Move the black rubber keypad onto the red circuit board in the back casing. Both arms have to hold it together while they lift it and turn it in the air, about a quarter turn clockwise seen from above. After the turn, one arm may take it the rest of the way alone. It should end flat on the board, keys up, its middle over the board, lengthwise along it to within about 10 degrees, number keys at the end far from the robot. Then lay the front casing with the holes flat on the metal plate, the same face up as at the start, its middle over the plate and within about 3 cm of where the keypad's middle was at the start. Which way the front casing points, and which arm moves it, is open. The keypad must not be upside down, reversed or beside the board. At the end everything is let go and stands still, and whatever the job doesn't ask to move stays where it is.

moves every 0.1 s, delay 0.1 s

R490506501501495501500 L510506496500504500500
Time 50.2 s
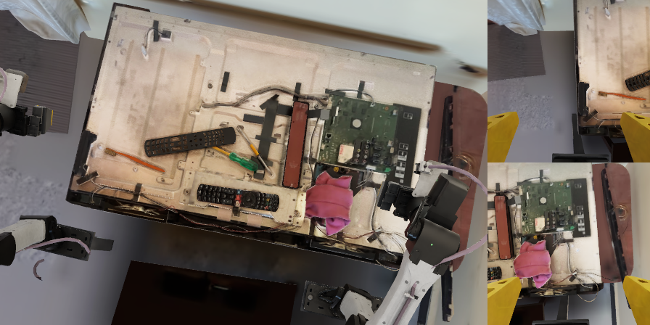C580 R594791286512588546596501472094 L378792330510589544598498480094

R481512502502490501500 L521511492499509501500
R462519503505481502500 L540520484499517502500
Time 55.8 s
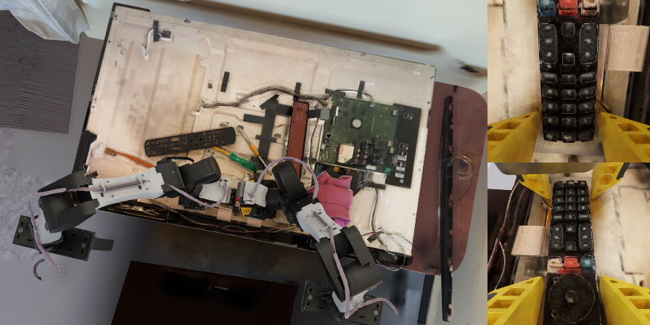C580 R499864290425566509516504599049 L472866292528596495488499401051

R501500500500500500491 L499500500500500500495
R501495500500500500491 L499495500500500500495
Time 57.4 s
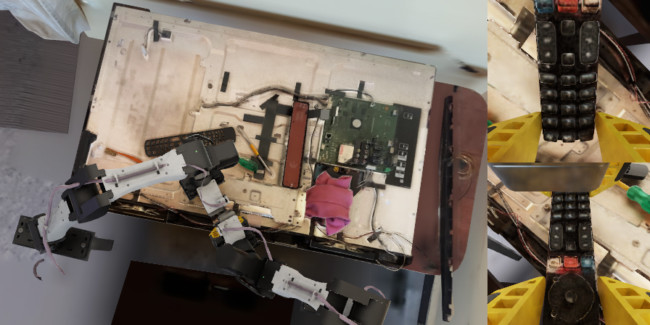C580 R486854273463565567590507543047 L472854296502598480412492454048

R481493504511537498490 L515490508499537493500
R483493505510530499490 L512491506498531493500
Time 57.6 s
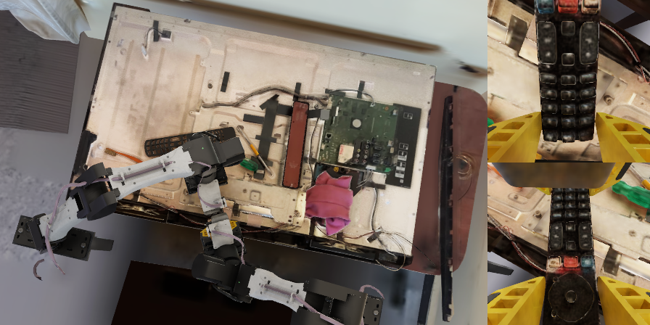C580 R483854272481565574597504522047 L474853299498598481404493474048

R484494506509525500490 L510493505499526495500
R488495506508518501490 L508494504499519496500
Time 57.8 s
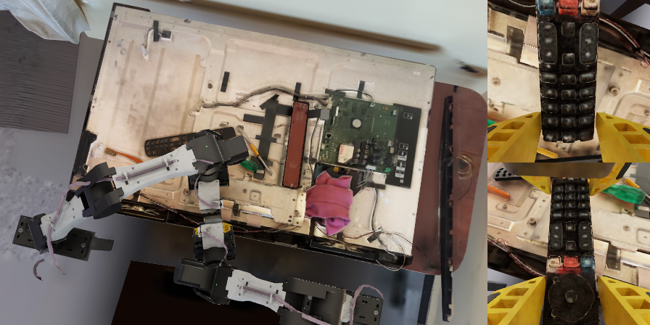C580 R480854272495563578600501506047 L475853300497598481401495489048

R490495505507513501490 L506495503499515497500
R494495504506508501490 L505496502499509497500
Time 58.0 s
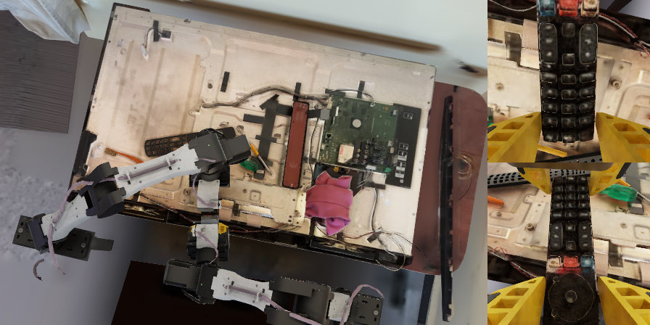C580 R478854273503561579600500497047 L476852300496598481400495498048

R496494504505505501490 L504496502499506497500
R498494503505503501490 L503496502499504497540
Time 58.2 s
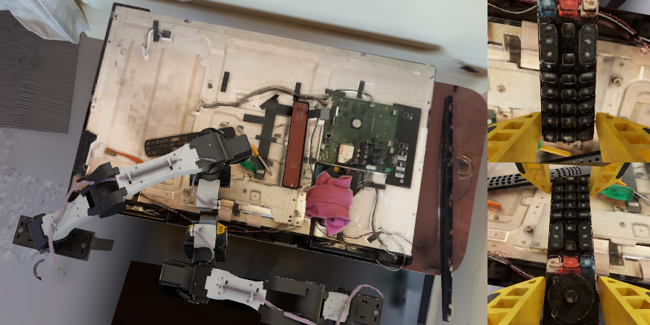C580 R478854273505561579600500493047 L476852301495598481400496502048

R498494503504502501490 L503496501499503497540
R498493503504501501490 L503496501499503498523
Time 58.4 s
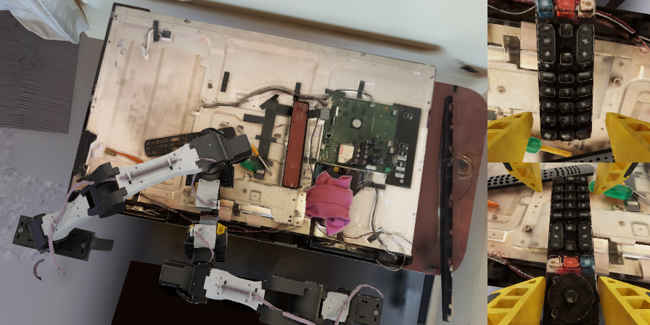C580 R478855273506561579600500492047 L476852301495598481400496503076

R498491504504501501490 L503496501499502498500
R498491504504501501490 L504496501499502497500
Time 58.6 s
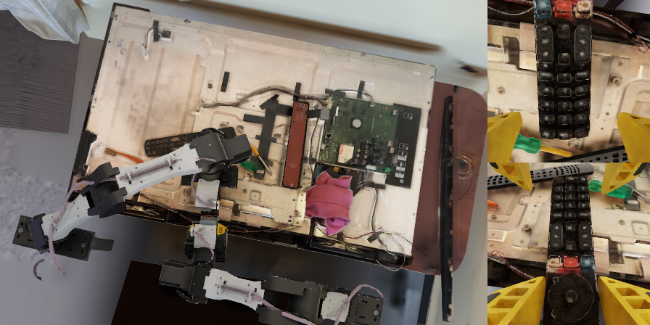C580 R478855273506561579600500492047 L476852301495598481400496504089

R497492503504501501490 L503499501
R497493503503500501490 L502500501
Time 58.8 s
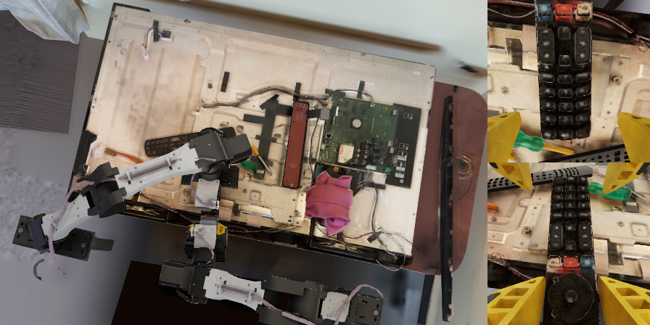C580 R478854273507559580600500492047 L477851300496598480400497505089

R498496502 L502500502
L502500502
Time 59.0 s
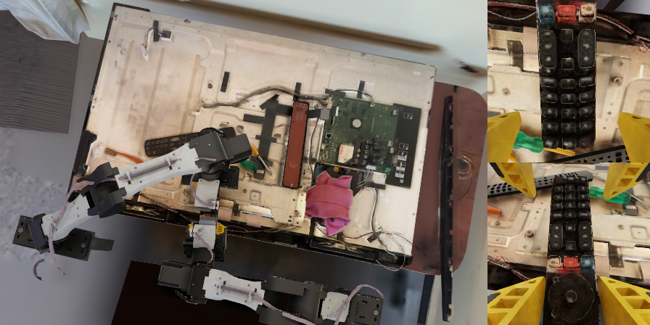C580 R478853274507558581600501491047 L477851300496598480400497506089

L502500502
L501501501
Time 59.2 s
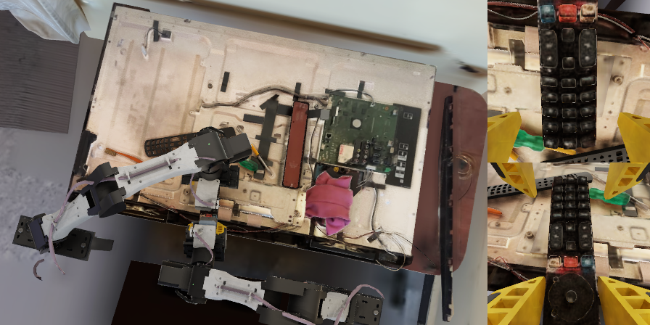C580 R478853274507558581600501491047 L477851301497598480400498506089

L500502501
L500502501
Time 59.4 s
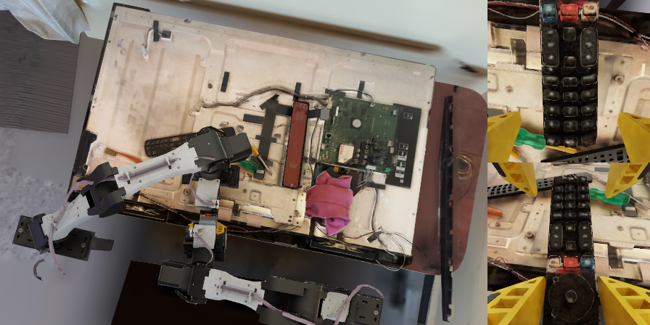C580 R478853274507558581600501491047 L477851301497598480400498506089

L499502500
hold
hold
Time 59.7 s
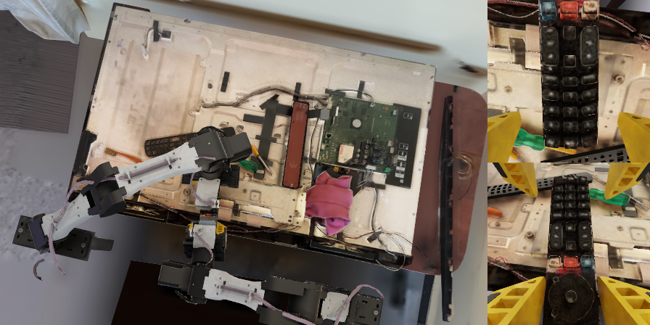C580 R478853274507558581600500491047 L477851301497598480400498506089

hold
L499492500
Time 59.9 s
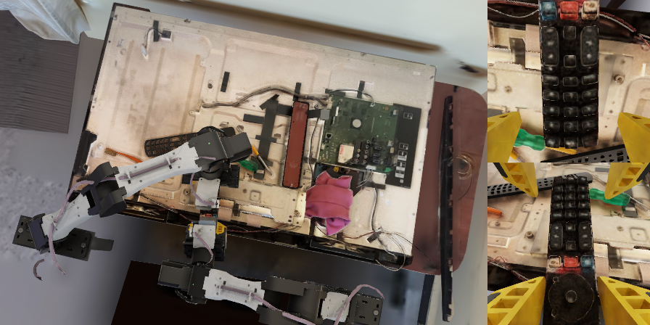C580 R478853274507558581600500492047 L477851301497598480400498506089

L499485500
L498473500501499498500
